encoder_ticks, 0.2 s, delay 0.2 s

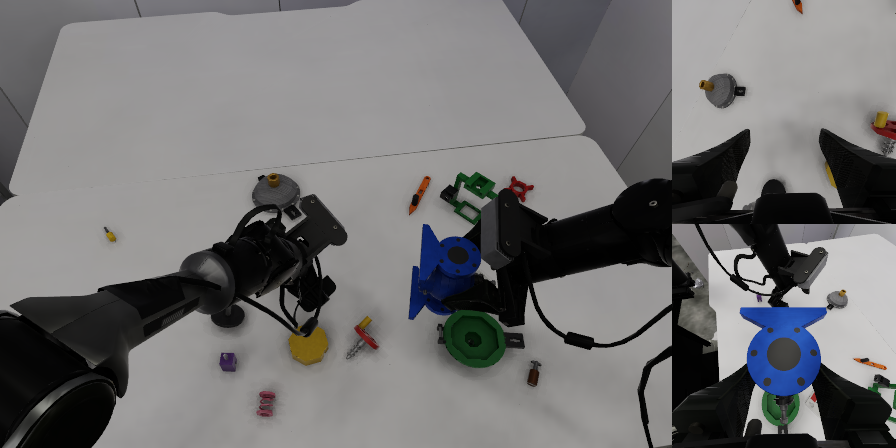R joints 6 85 -51 53 52 -100, 293 -131 190, 22 68 -70, 96 -27 4, 60. L joints -38 112 -71 26 24 -1, 399 58 80, 48 -17 -86, -75 -58 -31, 85. Camera 14 44 688, 60 -6 -80, -10 -99 0
2117,3013,1464,2653,2642,906,60,1611,3320,1243,2340,2324,2040,85

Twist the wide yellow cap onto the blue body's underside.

2117,3013,1464,2653,2642,906,19,1590,3354,1176,2183,2529,2007,86
